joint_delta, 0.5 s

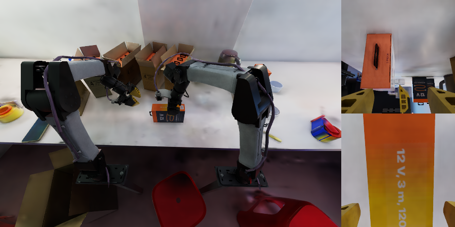R joints 41 118 102 -62 -13 -48, 312 11 109, 0 30 -95, 100 0 0, 80. L joints 0 108 83 -64 43 -92, 352 193 127, 1 -69 -73, 100 3 -1, 53. Camera -105 5 579, 62 1 -78, 2 -100 0

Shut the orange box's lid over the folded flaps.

R461437544379486459501 L500500500502500500499
